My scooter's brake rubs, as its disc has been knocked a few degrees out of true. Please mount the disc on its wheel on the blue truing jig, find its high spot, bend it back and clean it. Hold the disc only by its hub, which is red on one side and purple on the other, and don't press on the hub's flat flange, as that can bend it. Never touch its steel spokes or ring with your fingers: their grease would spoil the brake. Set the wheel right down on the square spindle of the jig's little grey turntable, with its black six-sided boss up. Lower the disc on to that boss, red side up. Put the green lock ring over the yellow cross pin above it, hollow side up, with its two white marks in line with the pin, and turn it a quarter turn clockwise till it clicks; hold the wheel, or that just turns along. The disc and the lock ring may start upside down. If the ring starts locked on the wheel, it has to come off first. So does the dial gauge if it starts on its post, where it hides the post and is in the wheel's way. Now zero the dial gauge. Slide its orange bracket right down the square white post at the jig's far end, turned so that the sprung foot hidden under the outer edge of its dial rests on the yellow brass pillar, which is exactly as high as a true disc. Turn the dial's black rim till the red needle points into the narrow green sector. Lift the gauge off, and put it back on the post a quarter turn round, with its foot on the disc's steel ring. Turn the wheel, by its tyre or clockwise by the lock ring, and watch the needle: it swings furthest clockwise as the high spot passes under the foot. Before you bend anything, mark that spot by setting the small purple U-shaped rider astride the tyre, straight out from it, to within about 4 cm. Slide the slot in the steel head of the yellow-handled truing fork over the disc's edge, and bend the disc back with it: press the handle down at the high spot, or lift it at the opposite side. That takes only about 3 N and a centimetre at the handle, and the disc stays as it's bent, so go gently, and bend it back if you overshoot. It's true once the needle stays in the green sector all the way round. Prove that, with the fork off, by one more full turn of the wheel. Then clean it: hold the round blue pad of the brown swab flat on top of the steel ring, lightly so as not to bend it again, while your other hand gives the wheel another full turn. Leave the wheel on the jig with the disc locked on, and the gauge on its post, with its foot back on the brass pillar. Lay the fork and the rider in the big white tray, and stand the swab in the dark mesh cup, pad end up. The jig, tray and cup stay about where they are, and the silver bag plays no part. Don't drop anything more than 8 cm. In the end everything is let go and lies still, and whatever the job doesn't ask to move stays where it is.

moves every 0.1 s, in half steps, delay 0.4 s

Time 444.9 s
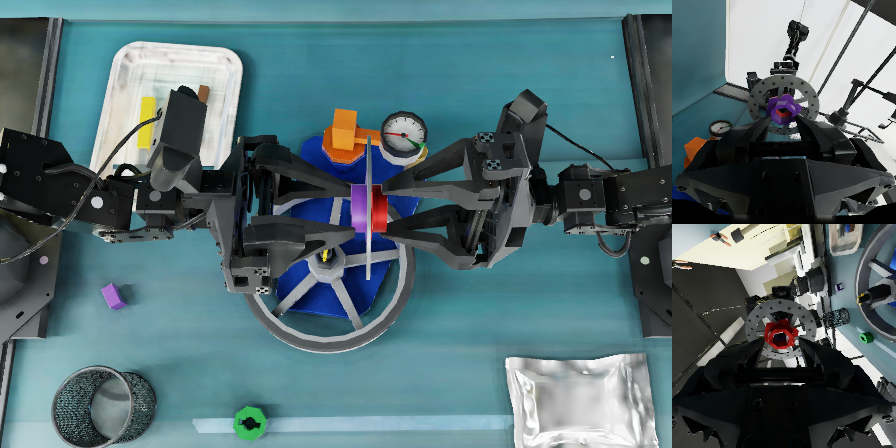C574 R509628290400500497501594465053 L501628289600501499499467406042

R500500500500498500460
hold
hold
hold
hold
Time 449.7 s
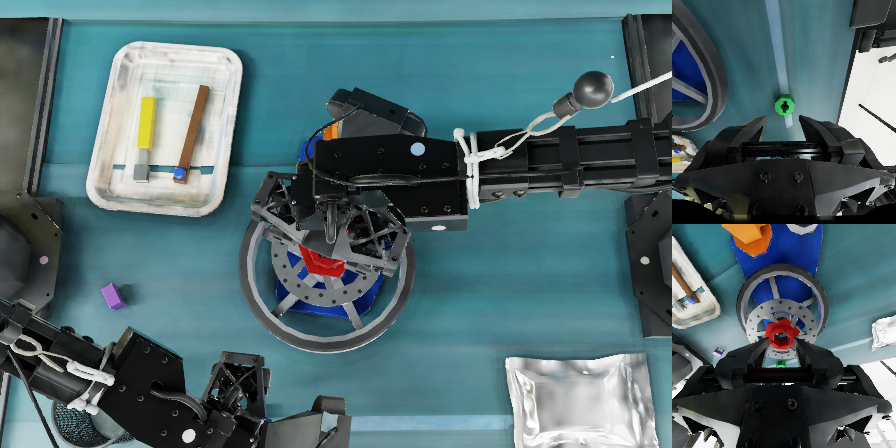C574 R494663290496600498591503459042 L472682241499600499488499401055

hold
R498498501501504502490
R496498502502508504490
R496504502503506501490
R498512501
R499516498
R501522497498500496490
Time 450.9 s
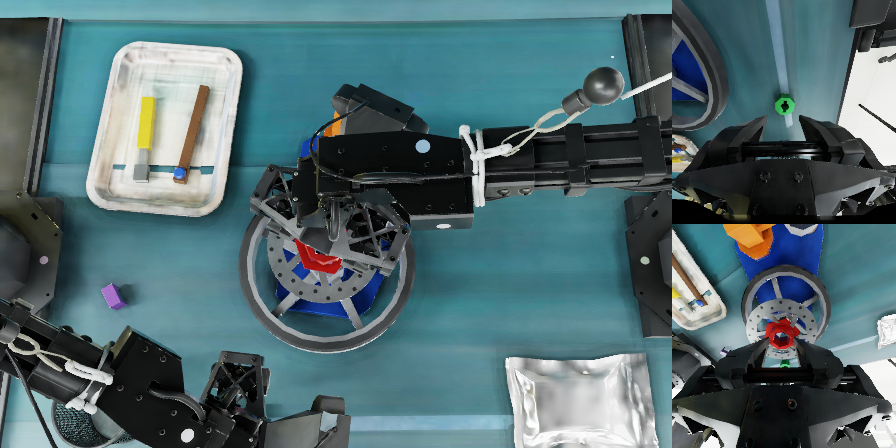C574 R493661290493600499589506455042 L472682241499600499488499401055

R504528498500500494490
R502526499500500494490
R504526498500500494490
R504520498
R502512499
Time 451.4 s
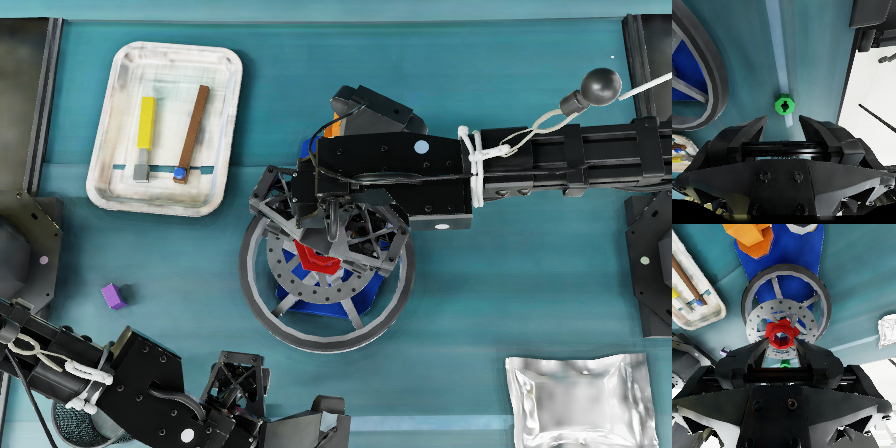C574 R493661290493600499589506455042 L472682241499600499488499401055

R502510499
R504508498
R502504499
R504504498
R502502499
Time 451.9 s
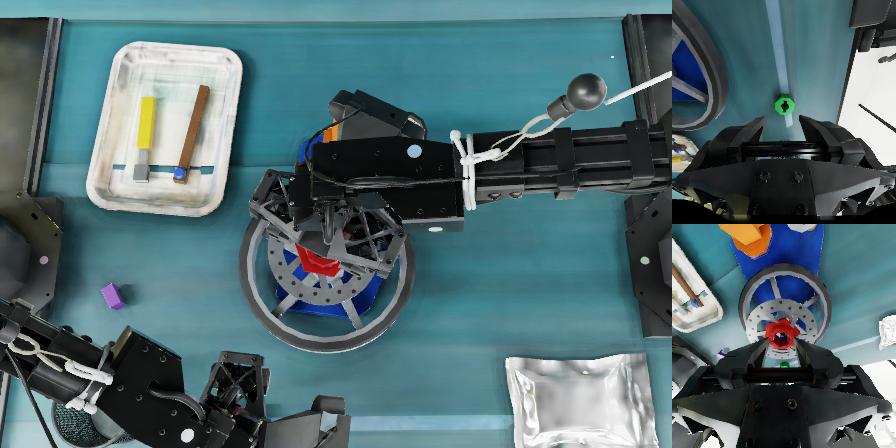C574 R493664290495600499589504455042 L472682241499600499488499401055

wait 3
R500510500501500497490
R500516500
R497520499500498496490
R497520499
R497514499
R496510502
R498512501501500497490
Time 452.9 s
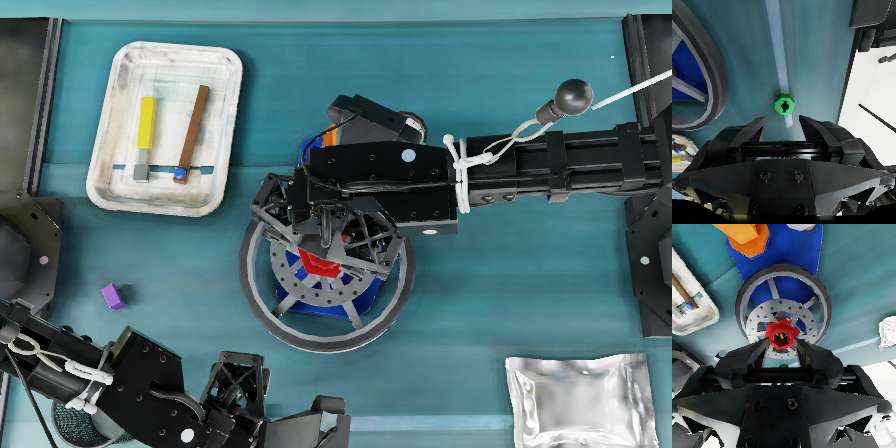C574 R494667290497600499589502455042 L472682241499600499488499401055

R498512501
R498514501
R497512499
R497510499499498498490
R498508501
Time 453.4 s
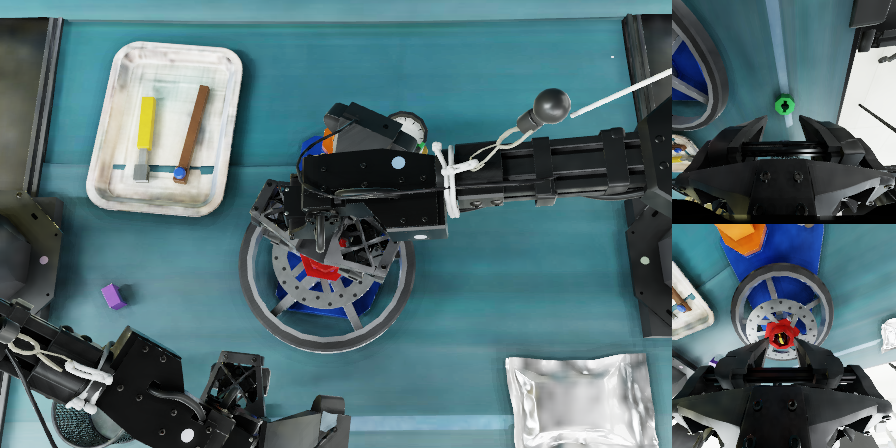C574 R494670290499600499589500455042 L472682241499600499488499401055

R498508501
R496506502
R497506499
R497504499
R497504499
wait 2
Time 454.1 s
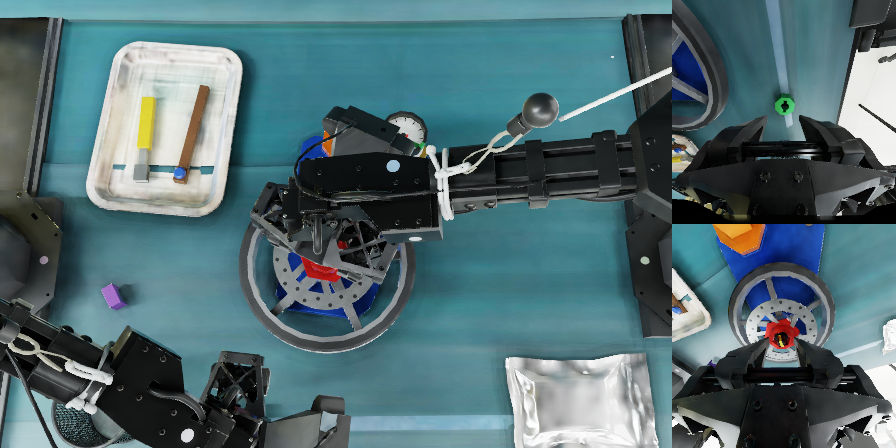C574 R494672290500600499589499455042 L472682241499600499488499401055

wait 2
R500502500501500502514 L503514497500510500500
R500502500501500502514 L505528496500518500500
R496484500501500502512 L503534497500514500500
R497466499 L499538498501506502500
R494456500502500504500 L497532499
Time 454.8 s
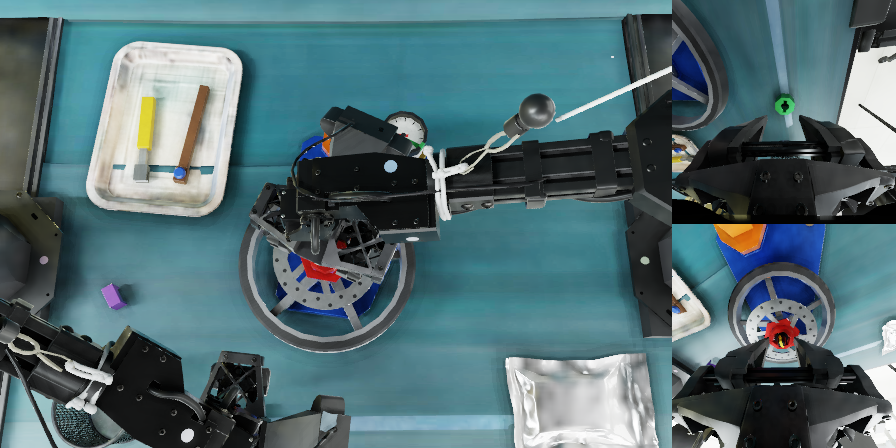C574 R493672290501600499589499455042 L472682241499600499487499401055

R491454499500500506500 L496528500
R491460499500500506500 L496524500
R496458500 L496526500
R497458499 L496526500
R502458499502500504500 L496526500
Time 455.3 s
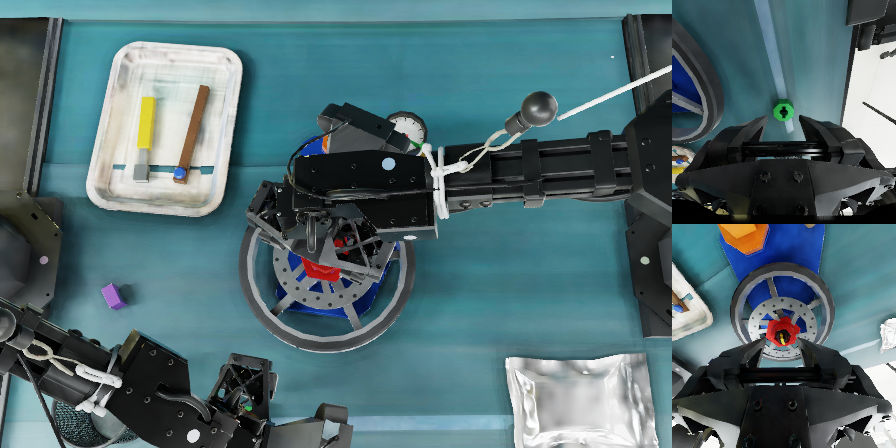C574 R493670290501600499589498455054 L473685240501600498481499402055

R502454499 L496528500
R500452500500500504500 L496528500
R500452500 L496526500
R497458499500500506500 L496520500
R496464500500502506500 L494516500
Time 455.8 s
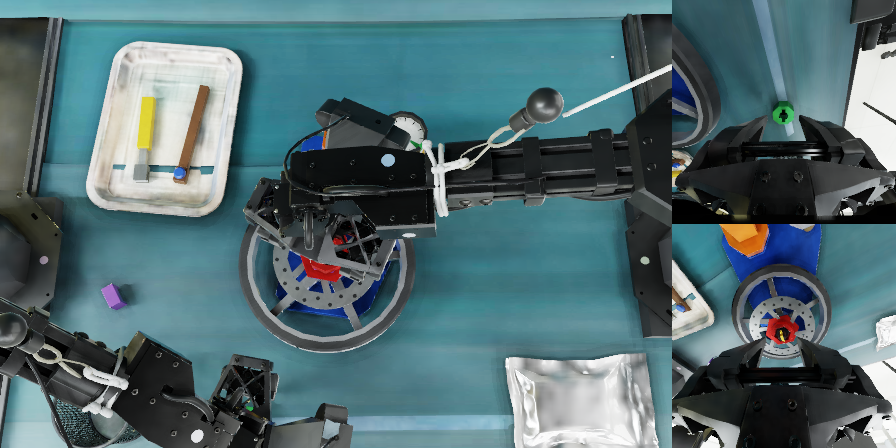C574 R493668290503600499589497455054 L473688240501600498481499402055

R496466500500500506500 L494514502
R496468500500500506500 L496514502
R496470500501500508500 L496512500
R497472499500500506500 L497510499
R497476499500500506500 L498506501
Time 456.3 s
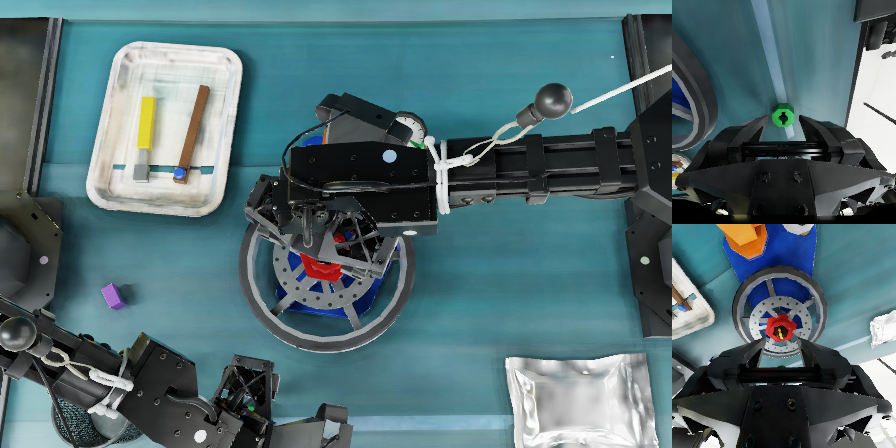C574 R494666290504600499589496456054 L473690240501600498481499402055

R497484499 L500504500
R497492499
hold
hold
hold
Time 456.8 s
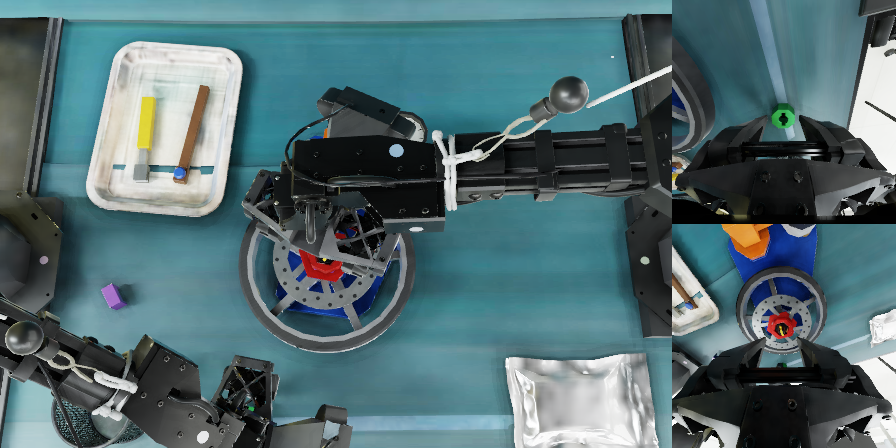C574 R493662290502600499590498456054 L473691240500600499481499402055

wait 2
L500500500500500500460
L500500500500500500460
L500500500500500500460
L500500500500500500463
L500500500500500500463
L500500500500500500463
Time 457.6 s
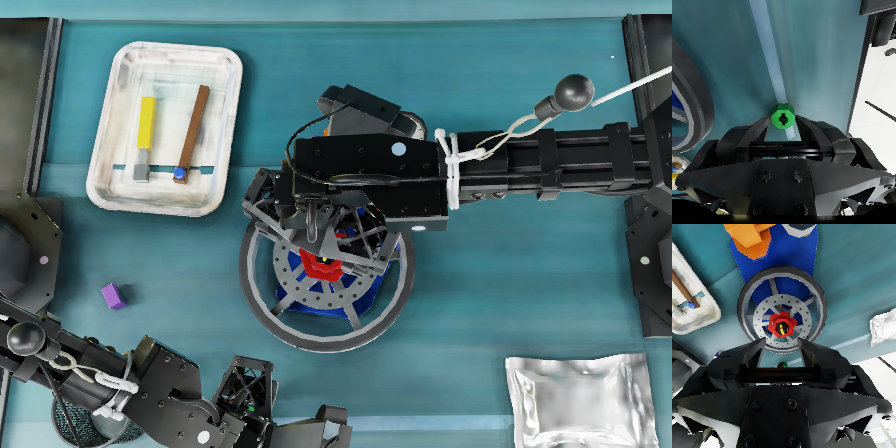C574 R493662290501600499590499456054 L473692240499600499481499402042

R517490499501494523500 L507466497499500498490
R534480499502486547500 L514434492496500495490
R539468499502480564500 L512416502494500492490
R537466500504478568500 L505410513493498488490
R536468498508480568500 L523408540484494467490
R534470499508482568500 L540408566477490449490
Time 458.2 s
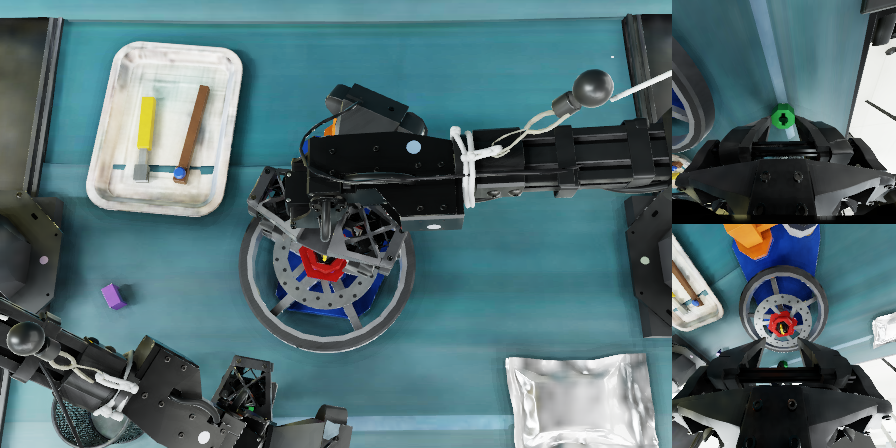C574 R494660290492600499590507457054 L473690240498600500481499402038

R535470501513484568500 L555406581473486435490
R534472499517486567500 L558408584476484430490
R534474499517488567500 L555410581479486429490
R533476497518486566500 L554408579483488427490
R533478497520488565500 L552408580487486427490
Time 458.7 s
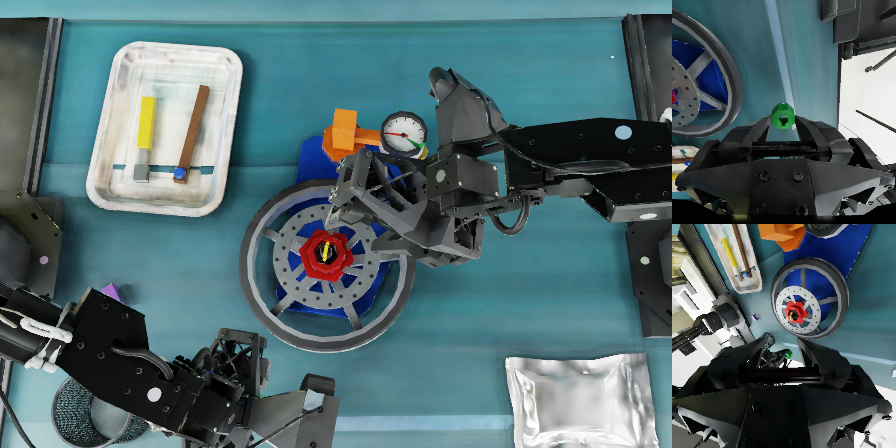C574 R501646289440580499577557473054 L476673246519598490481493402038

R533476497520490565500 L551410583490484428490
R532478498520492563500 L552410580496486426490
R525482498519492561500 L551410583497484425490
R501496502514496540500 L549410582500484426490
R478516505509500516500 L547408582504484427490
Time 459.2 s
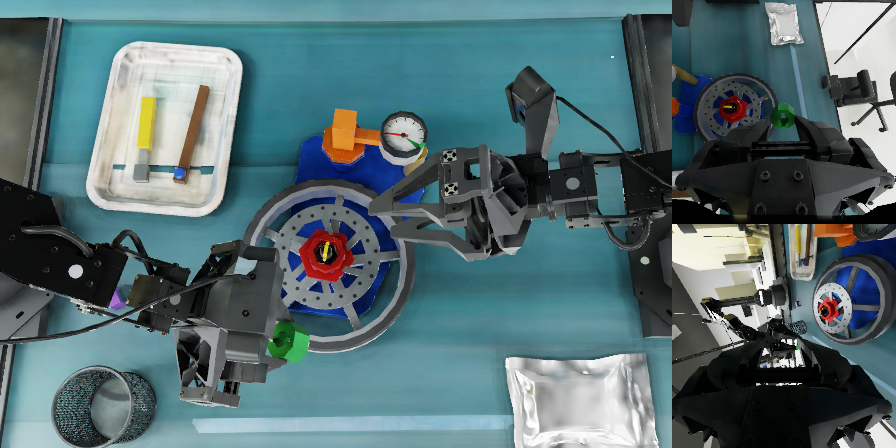C574 R509632289406535499535593488054 L487655263567572482486489402038

R479532507 L546408581509484427490
R485530506502502495500 L547416582510482429490
R490526506502502495500 L529450555505488455490
R490524506502502495500 L512478530502492480490
R490526506504502494500 L505494511502498495490
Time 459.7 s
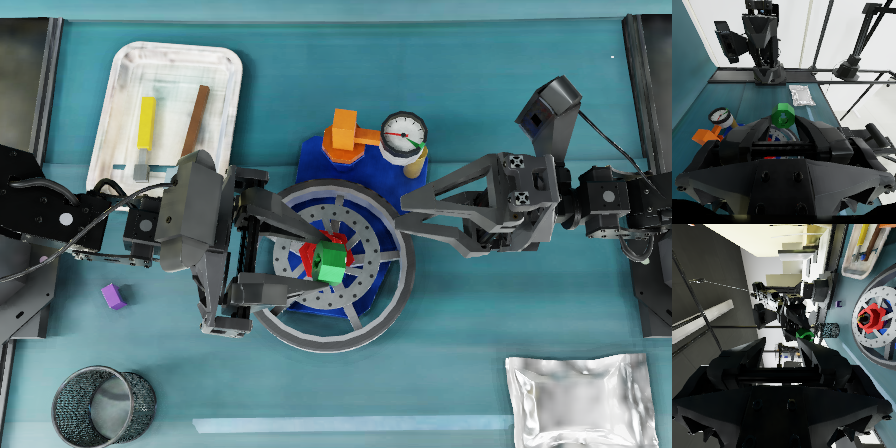C574 R512624287400498496498600497054 L497635280596525491492496400038

R490526506502502495500 L502500506
R493518505 L504500505
R498512505 L503502507
R500508504 L503500507
R499504503 L502500506
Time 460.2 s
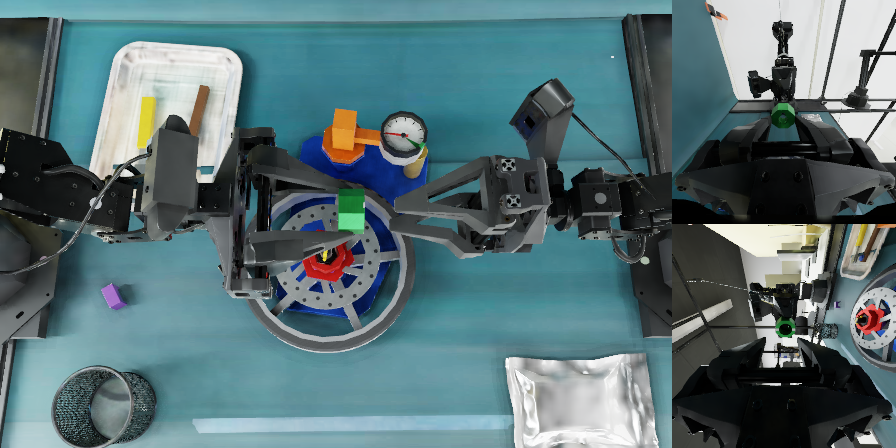C574 R511626287400499497499600498054 L501627288600501497497501400038

hold
hold
hold
hold
hold
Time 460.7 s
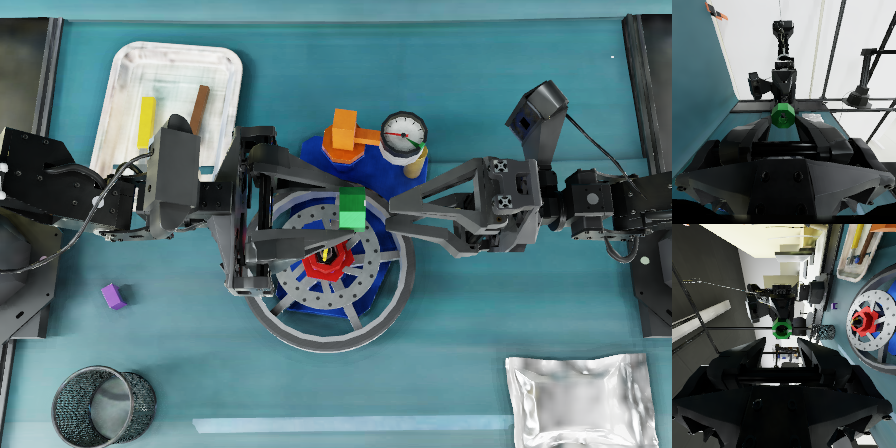C574 R510627288400500497500600498054 L501628289600501498498502400038

hold
R488500503502502499500 L502496499
R476502504504502498500
R469500504
R471500503501502497500
R482500503
R486500502
R485498500
R483498501
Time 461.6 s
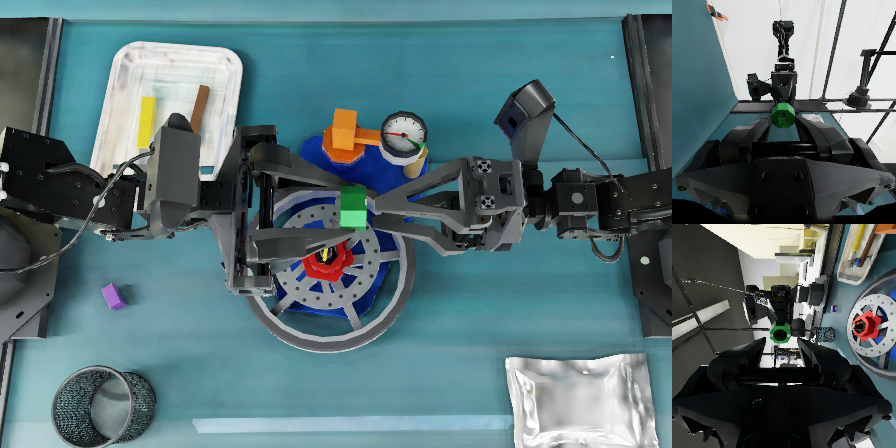C574 R507628289400501498501600500054 L501628289600500498498501400038

R482498499
R482496499
R483498501
R488496498
R495498498
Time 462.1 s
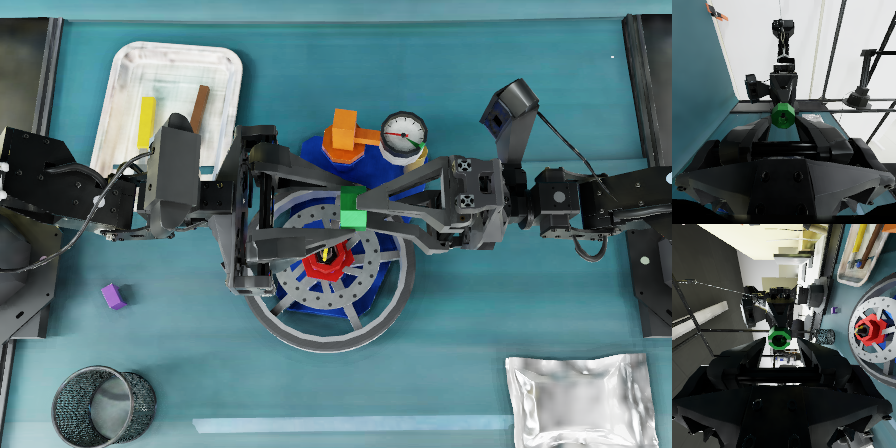C574 R503628289400502499502600500054 L501628289600500498498501400038

hold
hold
hold
R500496500
hold
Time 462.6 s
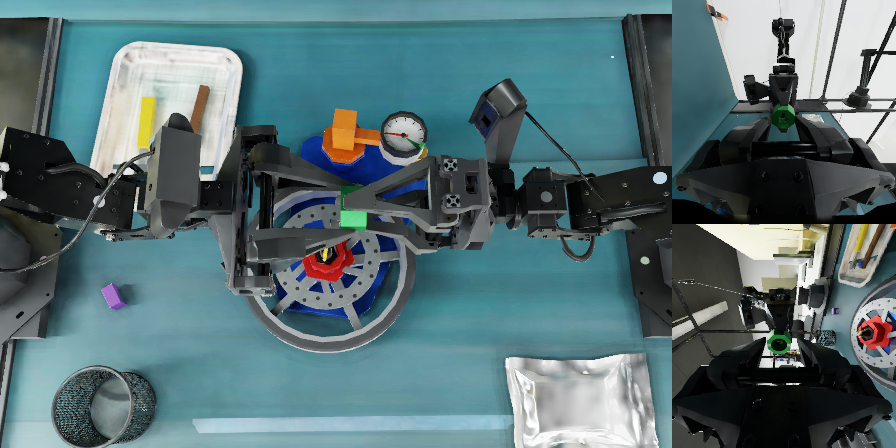C574 R501628289400502499502600500054 L501628289600500498498501400038

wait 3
R500498500501500502460
R500498500501500502460
R500498500500500500460
R501502502500500500463
R500504500500500500463
R500504500502500499463
hold
hold
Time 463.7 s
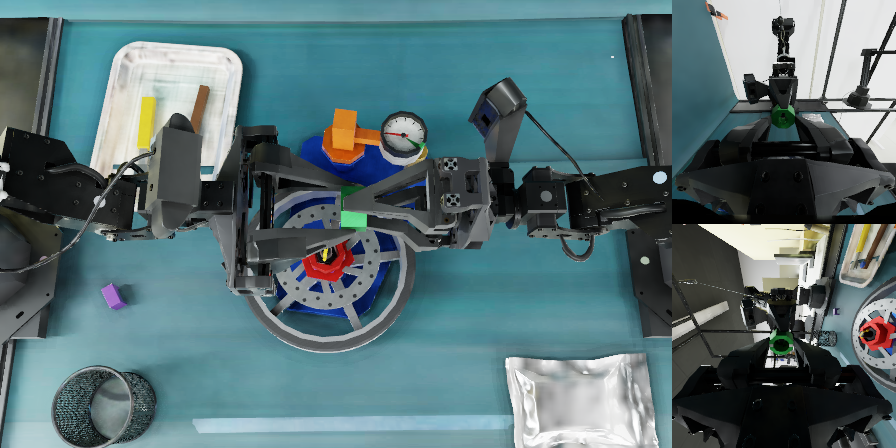C574 R500627289400501499501600500038 L501628289600501498498501400038

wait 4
L500498500499500498518
L499500498499500498518
L500498500499500498516
hold
L500504500
L499504498
L500504500
L476508499499500503500
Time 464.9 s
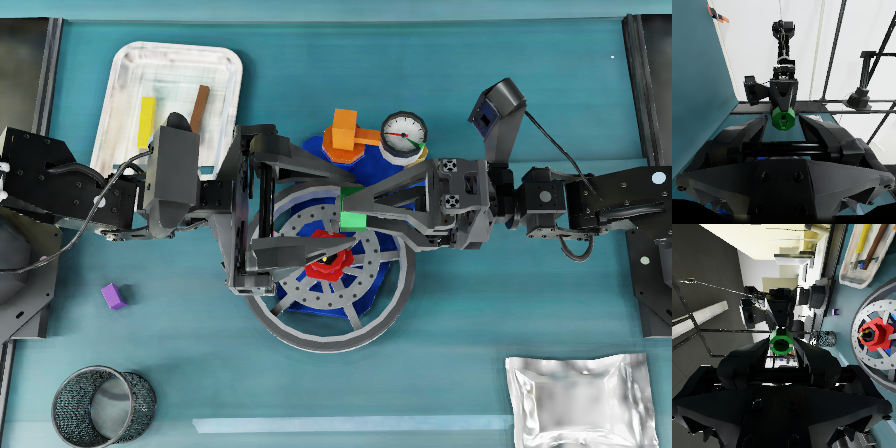C574 R500628289400501499501600501038 L501627289600499498498501400055

L452514500
L437510500
L434500501
R497514499519498477490 L435538501501500513500
R494532500539498454490 L437574500500500526500
R490532502552494442490 L440606501501500534500
R489528500553490439490 L440618501501500539500
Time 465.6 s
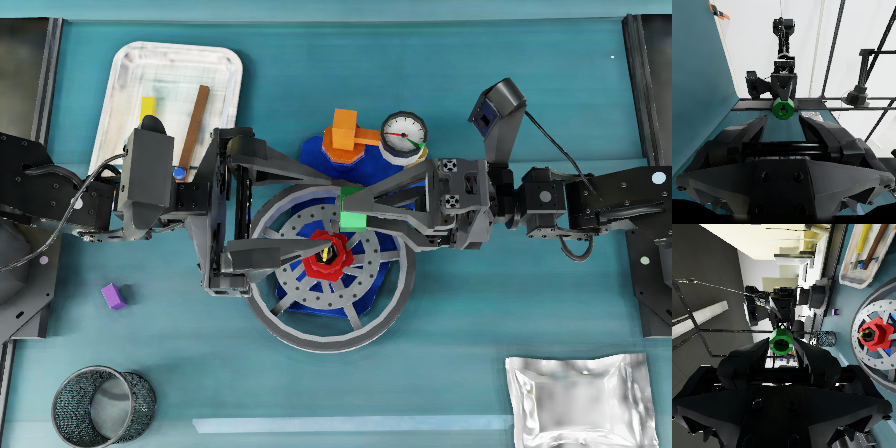C574 R500628289400501499501600501038 L494629289600500498498501400055

R490528497551482440490 L442622500501500539514
R491528493547476440490 L442624500501500539514
R489532494542470439490 L441628498500500541508
R489534494541466438490 L439630499500500543500
R490536496537462437490 L452608498500500532500
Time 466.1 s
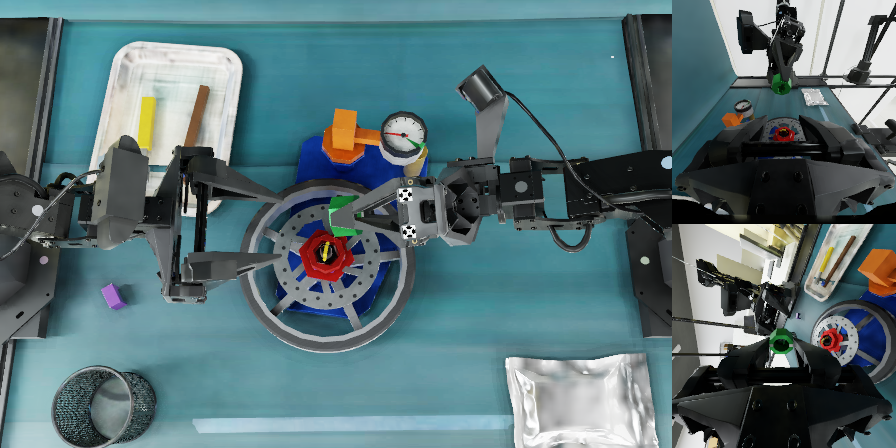C574 R499637290406535502533589531038 L483643289599517498498501400055

R492534497534460436490 L464584497501500523500
R492534497530456436490 L478562498501500513500
R493530499526454437490 L487552499500500506500
R492528497520452438490 L489534500
R493528499516450439490 L488522498
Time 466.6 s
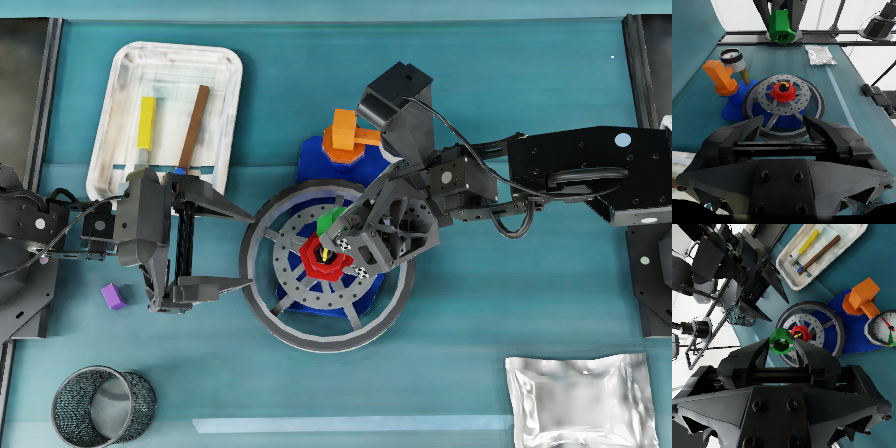C574 R496648288437578501555543572038 L473668289590543498499499400068

R495530498511454443490 L487514499
R495530498507458448490 L487514499
R496528495502474469490 L488512498
R498526494499488487490 L488512498
R496506495 L490508497
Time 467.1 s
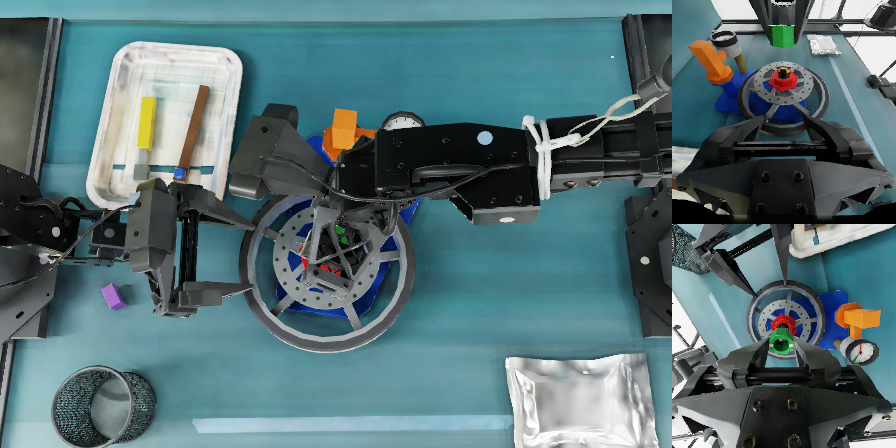C574 R495658288481598502532505595038 L472674289589545499499499400068

R498494494 L494506500
R500488496 L496504500
R500488496
R500488496
R502486495
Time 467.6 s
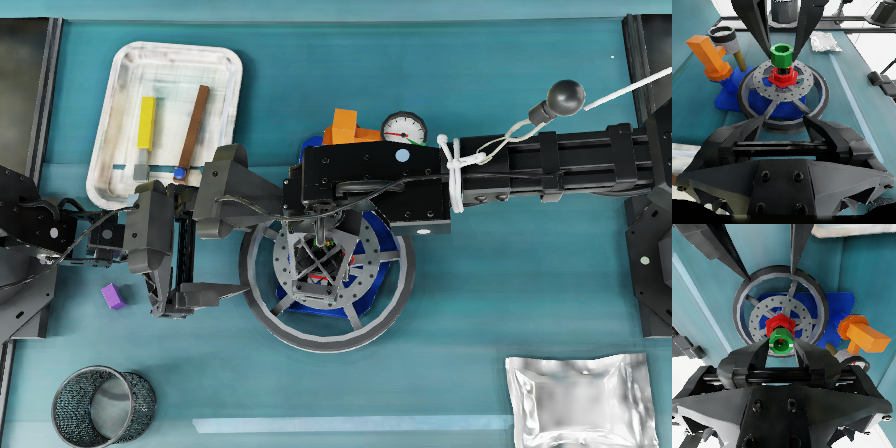C574 R495666288500600502517498599038 L471675289589546499499499400068

R500488496
R500488496
R500488496
R498488496
R498490496
R497490499
R498492501
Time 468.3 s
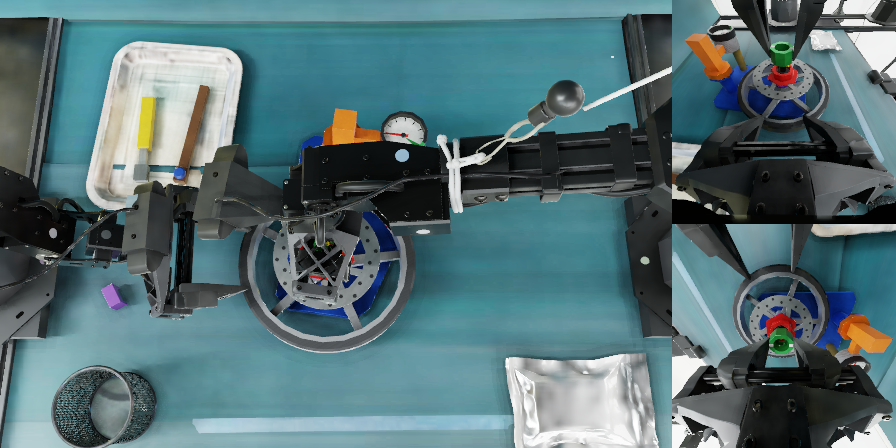C574 R495666287501600502517498599038 L471676289588547499499499400068

R500494500
R498496501
hold
hold
hold
hold
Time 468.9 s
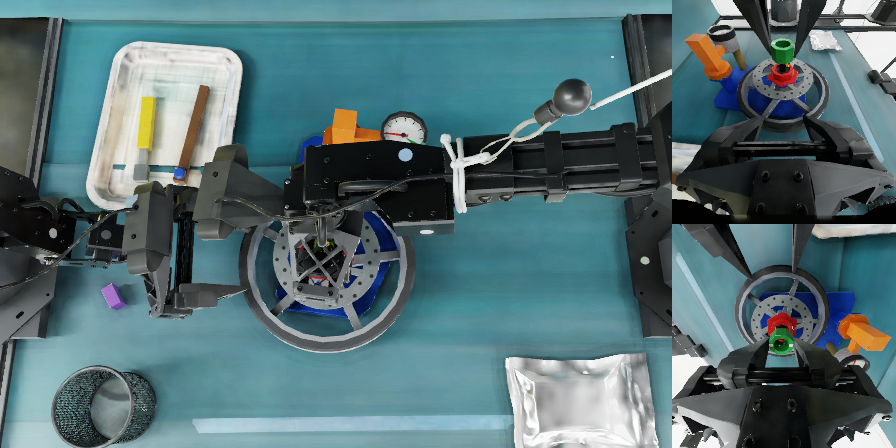C574 R495665287500600502517498599038 L471676289588547498499499400068

hold
R492498501500502500490 L501506502
R486494502497504499490 L501510502
R490504502 L501514502
R499524503500504494490 L498514501
R504534505501502491490 L498510501
R504536505501502491490 L498504501
R507538506500502489490
R511540506500500489490
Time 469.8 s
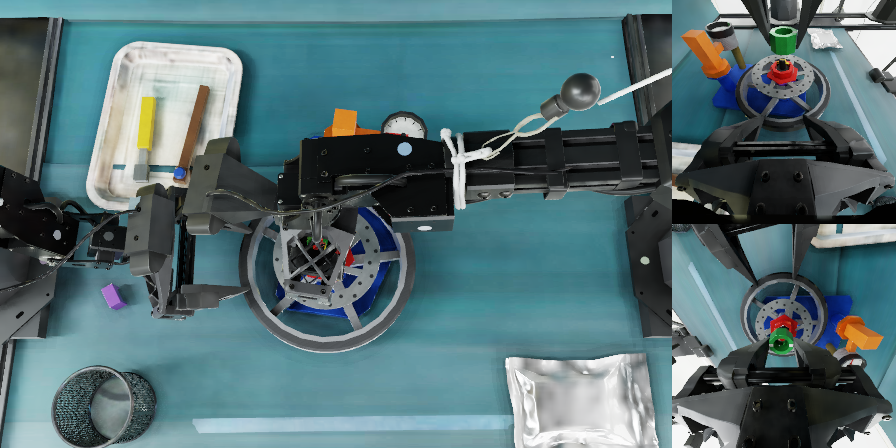C574 R493662287498600501518499598038 L471677289588547498499499400068

R511534506501500491490
R509530505501500491490
R510530504501500491490
R509526505501500491490
R509524505501500493490
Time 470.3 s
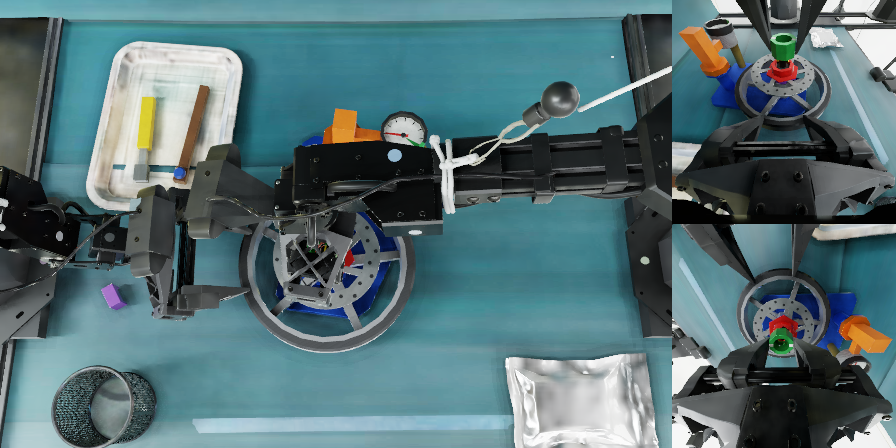C574 R493665287501600501518499598038 L471678289588547498499499400068

R507524506500500494490
R506518504
R505514502
R505514502
R505512502
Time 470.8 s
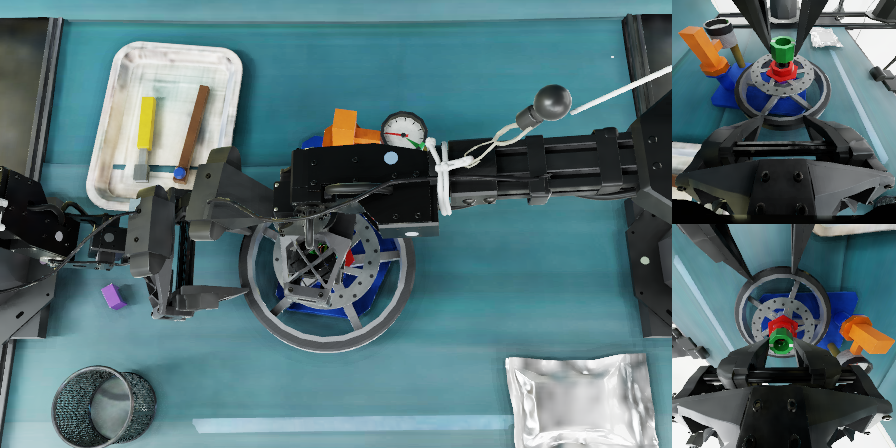C574 R494667287503600501518498598038 L471678289588547498498499400069

R505512502
R505512502
R505512502
R505512502
R505512502
R505512502
R505512502
R507500501
R506486500
R504476500
R498464501
R494466500
R496480500
R498490501501502502490
R501494502
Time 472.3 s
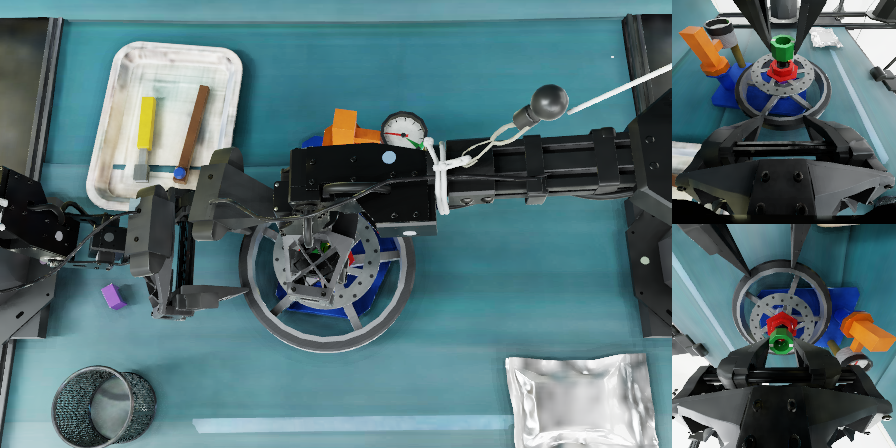C574 R495667287506600501518498598038 L471678289588547498499499400069

R503500501
R496498500
R487494501500500506490
R489492500
R492490501
R494490500
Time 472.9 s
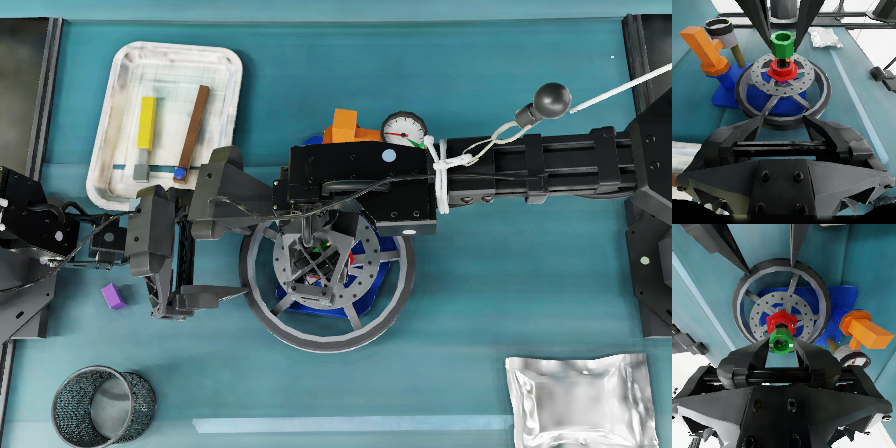C574 R496666287507600501518498598038 L471678289588547498499499400069

R496490500
R496490500
R496490500
R496490500
R496490500
R496492500
R496492500
R496494500
R498494501
R500496500
hold
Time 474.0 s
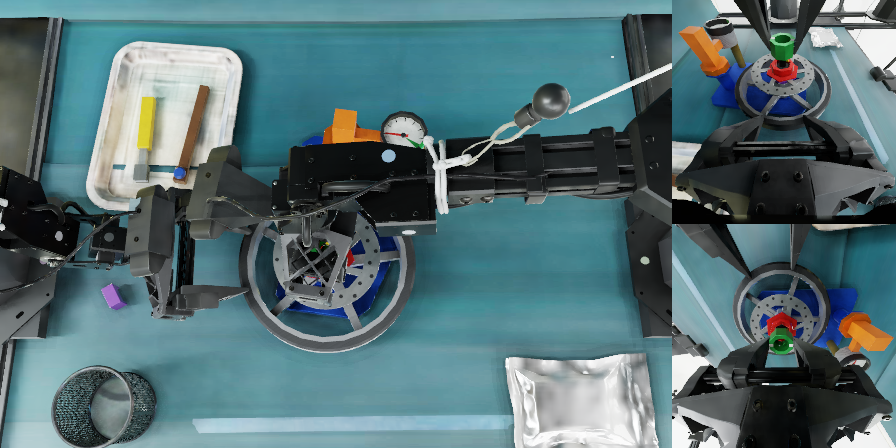C574 R495666287505600501518498598038 L471678289588547498499499400069

hold
hold
hold
hold
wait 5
R498502501
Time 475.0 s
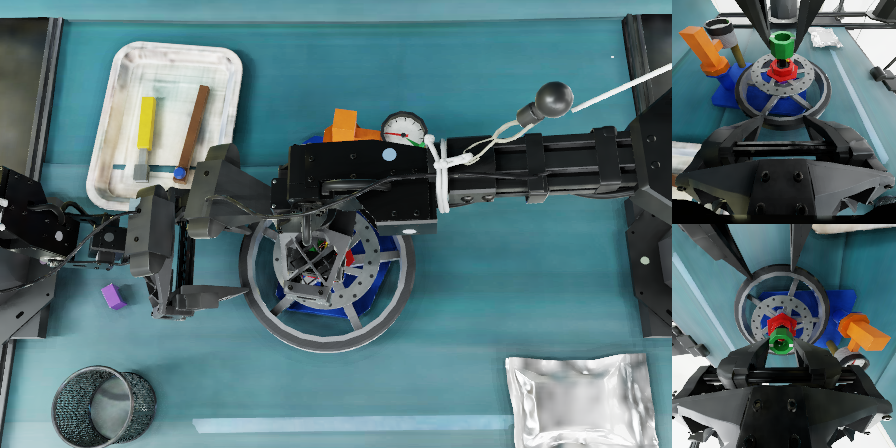C574 R494665287504600501518498598038 L471678289588547498499499400069

R496502502
R496508502499502498490
R498512501
R498518501500502496490
R501522502
R501528502500500494490
R503534501499500492490
R503532501500500494490
R503526501500500494490
R503524501500500494490
R503524501500500494490
R502524499
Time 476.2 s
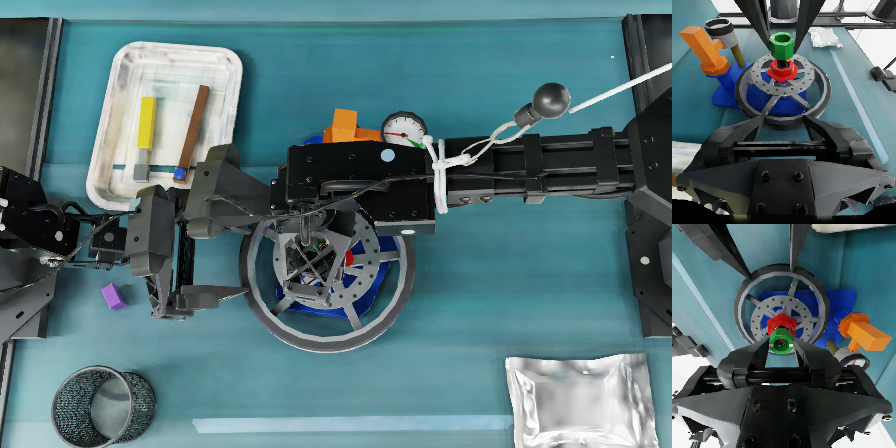C574 R494666287505600501519498598038 L471678289588547498499499400069

R503524501
R501518502
R501508502
hold
hold
hold
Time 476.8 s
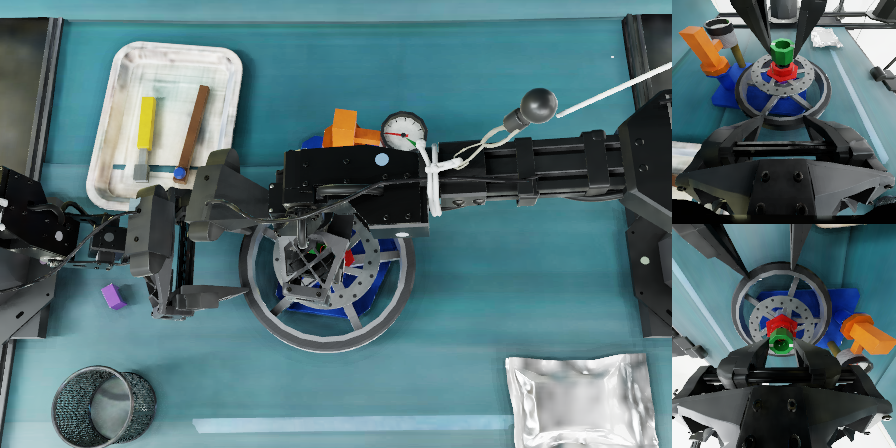C574 R494668287507600501519497598038 L471678289588547498499499400069

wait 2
R498506501501500502490 L502504499
R497514499500500504490 L500510500
R498512501 L500510500
R499508498 L500510500
L500512500
L500510500
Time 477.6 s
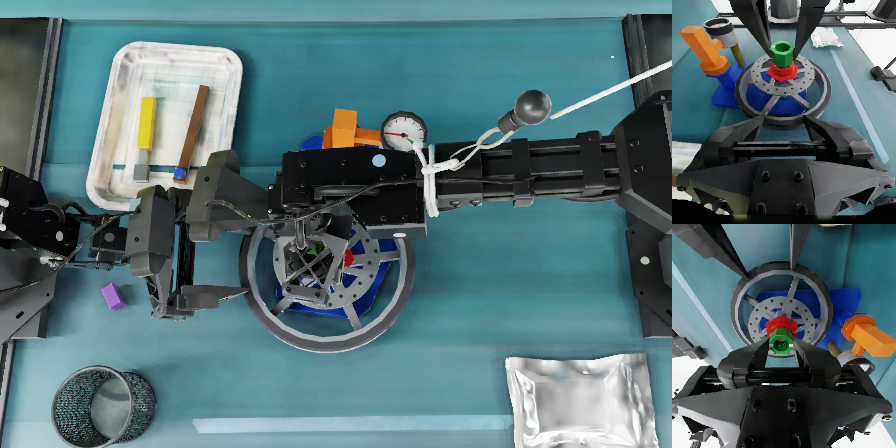C574 R494669287507600501519497598038 L471679289588547498499499400069

L498510501
L499508498
L497510499
L497508499
L497508499
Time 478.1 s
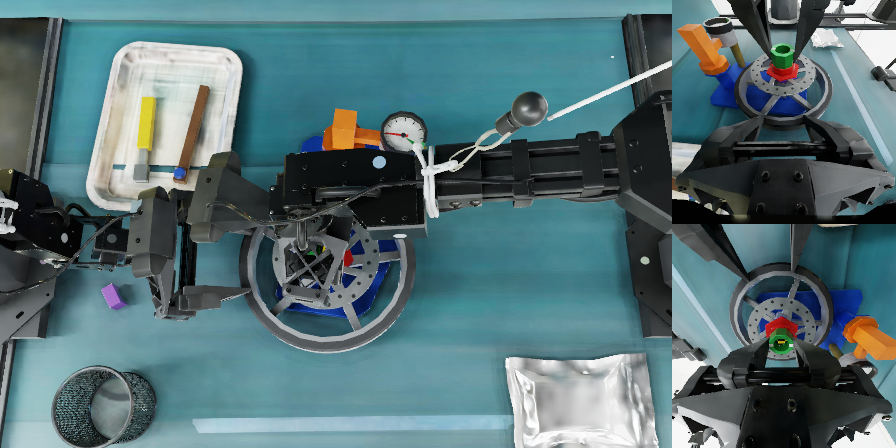C574 R494671287506600501519498598038 L471680289589545499499499400069

L497508499
L497508499
L497506499
L497506499
L497506499
L497508499
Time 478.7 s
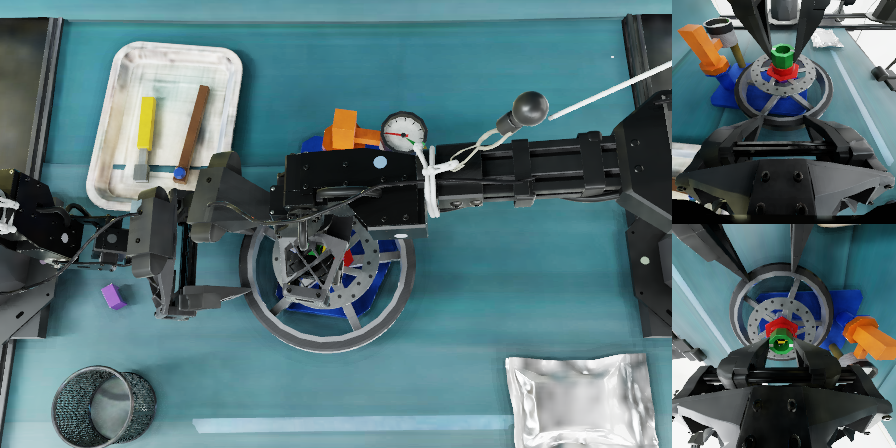C574 R494671287506600501519498598038 L471680289589545499499500400069

L497508499
L497506499
L497506499
R502502499502542499490 L497508499
R502502499503582501490 L497508499
R502502499503604501490 L499506498
R502502499503606501490 L497506499
R502500499504608500490 L497506499
R502502499504608500490 L497506499
R502502499504608500490 L497506499
R502500499504608500490 L497506499
R502500499503596501490 L497506499
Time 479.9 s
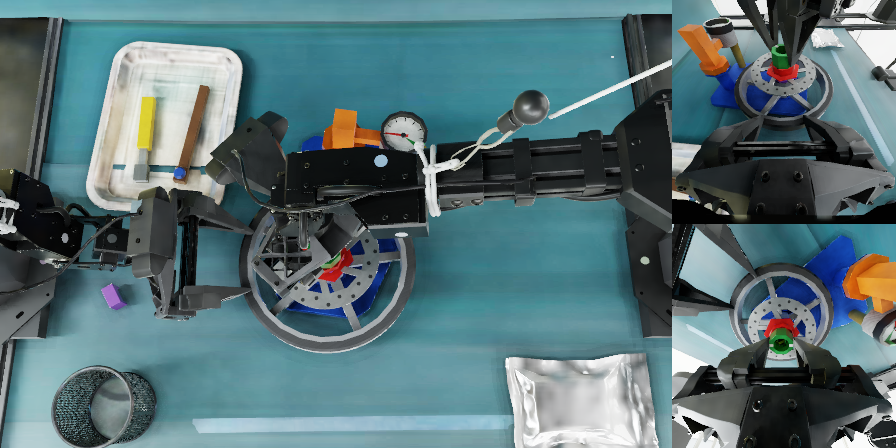C574 R493671288506600499577496563038 L471680289589545499499500400069

R502500499503584501490 L497508497
R500502500503550501490 L497506497
R502502499502518499490 L497506499
L497506499
L497506497
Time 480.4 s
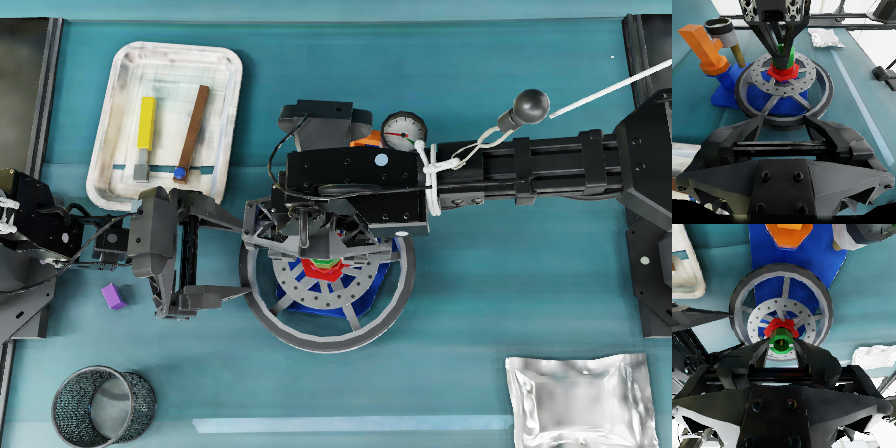C574 R493671290505600498599495484038 L471680289589545499499500400069

L497506497
L497506497
L497506497
L496506495
L498506494
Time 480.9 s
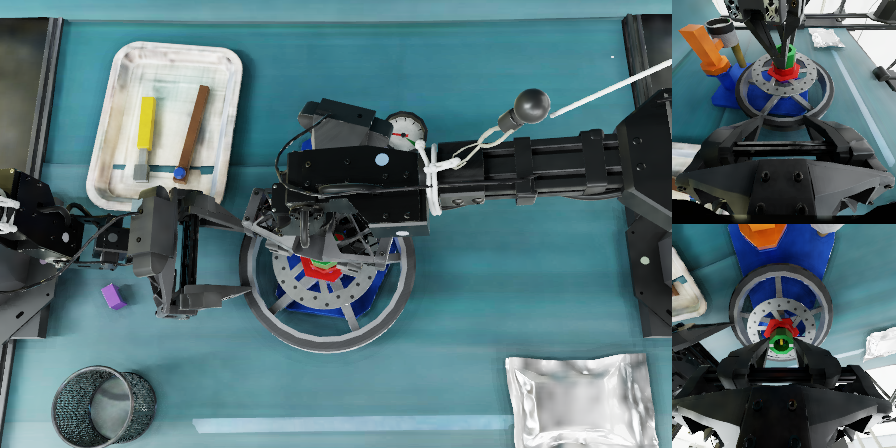C574 R493671290505600497595495470038 L471680289589545499499500400069

L496506495
L497506497
L497506497
L497506497
R500500500500500500515 L498506494
R500500500500500500515 L496506495
R500502500500500500512 L497506497
L497506497
L496506495
L498506494
L496506495
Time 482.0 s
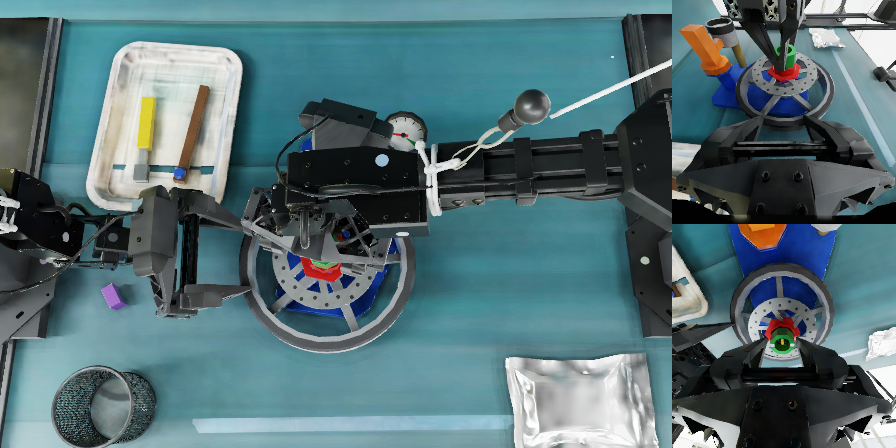C574 R493671290504600498595496469050 L471680289589545499499500400069

R497466499501500502500 L492488497
R491432499500500504500 L488470496
R519428488500484511500 L503444503502500506500
R550436473500468515500 L524420512505498507500
R579450455501450523500 L553406530509498522500
R591462443501438530500 L571402546513496538500
R596468439504432535500 L579398561515496546500
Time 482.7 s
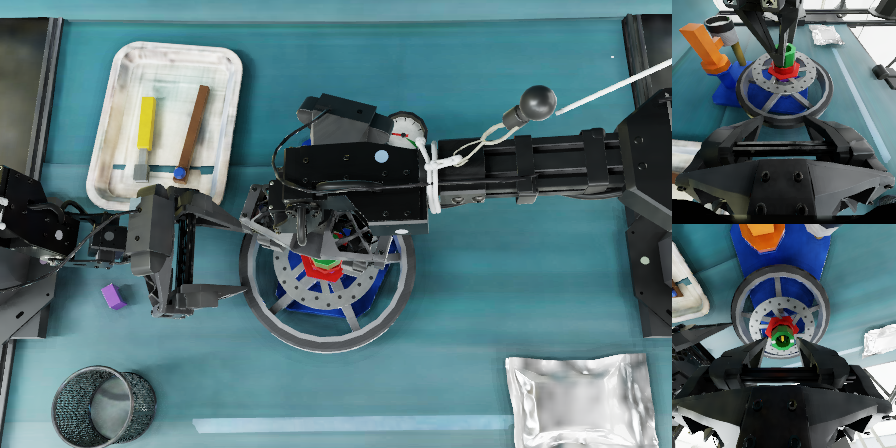C574 R493667290505600498595495470051 L470678289587549499499500400069

R599472440506432534500 L579396561513498549500
R599474440506430534500 L583402559507500549500
R597478441508430536500 L586412562506502552500
R597480441510428535500 L593430568502504553500
R597482441510428535500 L599444572502504551500
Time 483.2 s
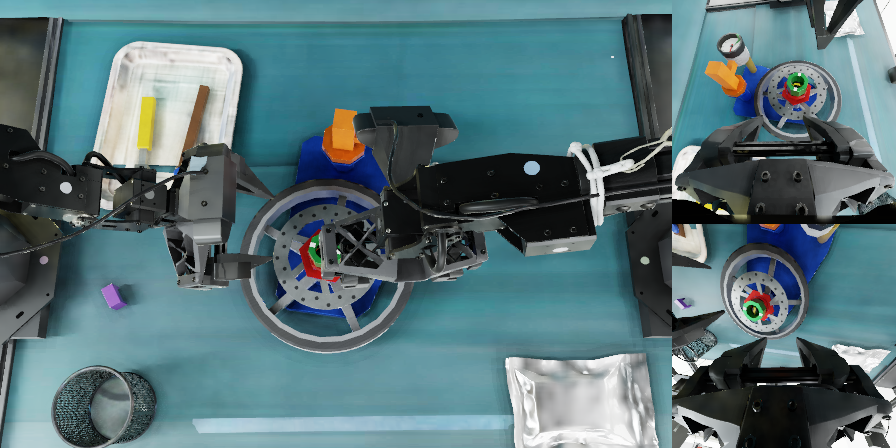C574 R511657280487599497598513512051 L481663297570571504499508400069

R597482441513426536500 L601464573499506550500
R597484441513424536500 L603476572496506549500
R561494460507450523500 L598484570494508544500
R525504481504480509500 L583480559494506533500
R503510497 L555478544496504521500
